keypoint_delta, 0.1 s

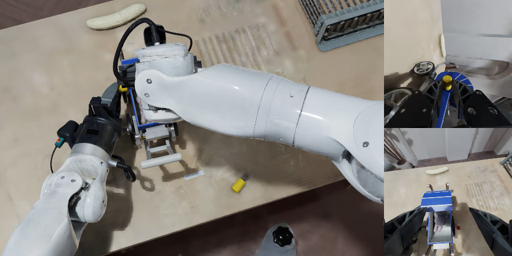R -64 811 428, -12 84 53, 98 3 17, 88. L -151 892 425, 21 23 95, -6 -97 25, 17. Camera 1003, 0 93 36, 100 0 0

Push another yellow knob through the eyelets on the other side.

R531486492506499505499504493 L500500500501514496499486504
